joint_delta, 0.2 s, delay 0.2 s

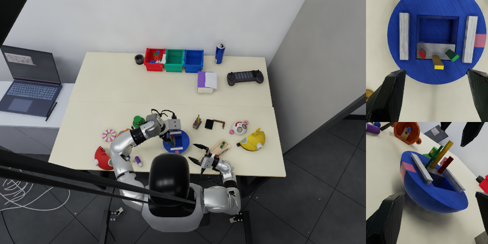R joints -6 -25 7 20 1 -54 47, 248 -68 72, 43 90 -1, 73 -35 59, 64. L joints -88 41 -62 0 -23 72 -66, 309 47 123, 5 -29 -96, -99 -14 -1, 56. Camera -110 -47 1058, 47 3 -88, 2 -100 -2

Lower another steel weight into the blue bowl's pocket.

R528473493418512553503460 L516527505484500485503501
